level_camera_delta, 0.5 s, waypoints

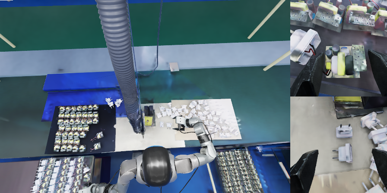R 213 957 195, -71 70 7, 11 1 99, 69. L -427 1131 -250, -77 62 -18, -23 0 97, 55. Camera 1064, 0 92 40, 100 0 0

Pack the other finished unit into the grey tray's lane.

R500500500500500500501 L500474502501499500499
